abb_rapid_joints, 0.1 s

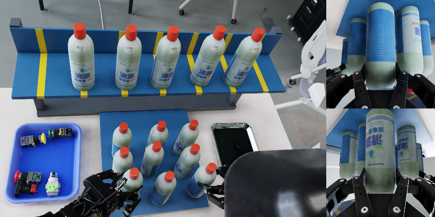R joints 32 -62 10 121 -123 -4 -12, 297 -113 165, 55 68 -49, -78 63 0, 58. L joints -14 50 -28 -122 133 -6 8, 290 110 165, 58 -65 -49, 75 66 0, 58. Camera -7 193 994, 54 -20 -82, -10 -98 17
T_ROB_R: MoveAbsJ [31.9,-61.5,9.8,121.4,-123.3,-4.4,-11.7], vmax, fine, tool0;
T_ROB_R: g_MoveTo 57.8;
T_ROB_L: MoveAbsJ [-13.7,50.4,-28.0,-121.6,132.5,-5.8,8.2], vmax, fine, tool0;
T_ROB_L: g_MoveTo 58.2;

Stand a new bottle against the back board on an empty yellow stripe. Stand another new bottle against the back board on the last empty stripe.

T_ROB_R: MoveAbsJ [31.9,-61.5,9.9,121.4,-123.3,-4.7,-11.7], vmax, fine, tool0;
T_ROB_R: g_MoveTo 43.9;
T_ROB_L: MoveAbsJ [-13.5,50.6,-28.0,-121.7,132.7,-5.1,8.1], vmax, fine, tool0;
T_ROB_L: g_MoveTo 44.2;
